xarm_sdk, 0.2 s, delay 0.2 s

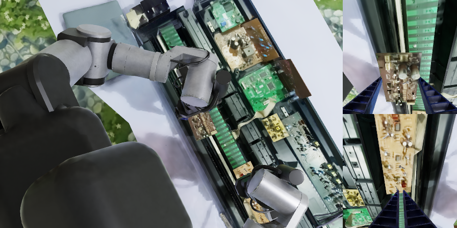R 355 -108 95, 3 9 -100, -100 4 -3, 9. L 313 127 95, -1 -9 -100, 100 -9 0, 69. Camera 151 -15 1227, 8 15 -99, 89 -45 0
right.set_servo_cartesian([354.6, -108.2, 94.7, -178.2, 5.2, -92.0])
right.set_gripper_position(78)
left.set_servo_cartesian([313.3, 127.5, 94.6, -179.8, 5.0, 84.6])
left.set_gripper_position(567)

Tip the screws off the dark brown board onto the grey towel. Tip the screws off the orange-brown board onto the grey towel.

right.set_servo_cartesian([355.0, -135.8, 100.2, -176.9, 5.3, -92.4])
right.set_gripper_position(646)
left.set_servo_cartesian([313.6, 127.0, 95.1, -179.9, 5.1, 84.5])
left.set_gripper_position(236)
